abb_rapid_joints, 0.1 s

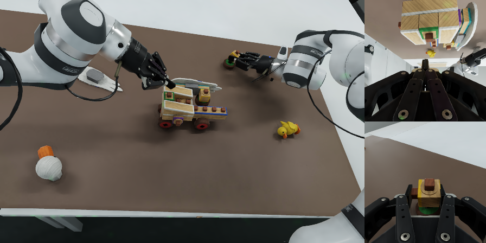R joints -18 39 11 -99 94 125 -125, 758 -328 55, 55 78 -30, 77 -61 -20, 43. L joints -20 4 -17 -122 -67 131 -73, 451 -49 197, -10 -80 -60, 99 -12 -1, 0. Camera 8 11 714, 52 -15 -84, -2 -99 16
T_ROB_R: MoveAbsJ [-17.8,38.7,11.1,-99.5,94.4,125.3,-125.2], vmax, fine, tool0;
T_ROB_R: g_MoveTo 43.4;
T_ROB_L: MoveAbsJ [-20.2,4.1,-17.4,-121.6,-66.6,130.5,-72.9], vmax, fine, tool0;
T_ROB_L: g_MoveTo 0.0;

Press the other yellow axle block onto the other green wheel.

T_ROB_R: MoveAbsJ [-17.7,39.8,11.1,-99.2,94.7,125.3,-126.2], vmax, fine, tool0;
T_ROB_R: g_MoveTo 3.5;
